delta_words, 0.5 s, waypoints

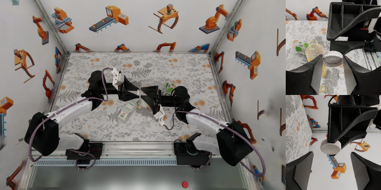R 5 692 394, -100 1 4, -1 -100 1, 72. L -24 685 400, 100 0 0, 0 -4 -100, 38. Camera 944, 1 87 49, 100 -1 0

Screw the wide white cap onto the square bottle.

R left 14 down 2 near 2 tipnear 1 ccw 2 tipright 1 open 1 L close 5
